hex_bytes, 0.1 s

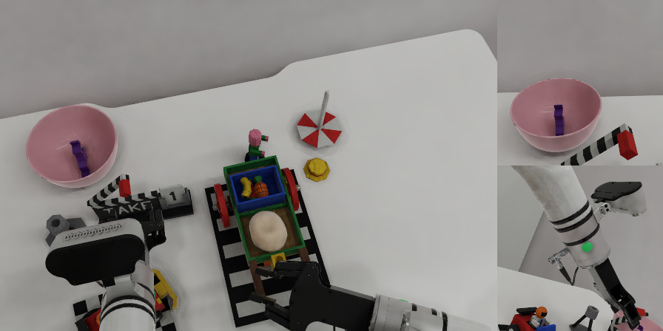R 20 649 166, -95 11 30, 23 -45 87, 28. L -167 679 273, -18 57 80, 98 1 21, 45. Camera 804, 0 89 46, 100 0 0

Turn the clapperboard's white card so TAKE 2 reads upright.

8008008008008008008A97F78798157F77E07F9387
